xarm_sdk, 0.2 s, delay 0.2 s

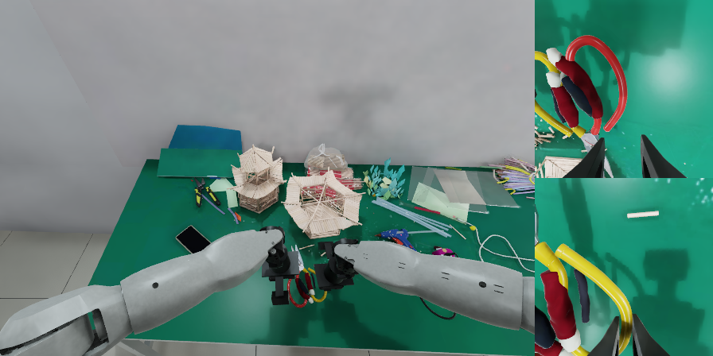R 479 -121 83, 4 9 -99, 10 -99 -9, 10. L 488 7 132, 3 -20 -98, 2 98 -20, 28. Base. Camera 159 59 909, 69 0 -73, 0 -100 0
right.set_servo_cartesian([479.2, -120.7, 82.6, -174.9, -2.6, 5.4])
right.set_gripper_position(99)
left.set_servo_cartesian([488.3, 6.9, 131.8, -168.2, 1.9, 179.0])
left.set_gripper_position(261)
base.move(0.0, 0.0, 0.0)

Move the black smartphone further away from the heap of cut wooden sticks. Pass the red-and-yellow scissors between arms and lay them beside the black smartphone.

right.set_servo_cartesian([479.1, -120.6, 82.6, -174.9, -2.7, 5.5])
right.set_gripper_position(0)
left.set_servo_cartesian([482.6, -5.9, 128.6, -167.7, 2.9, 177.4])
left.set_gripper_position(262)
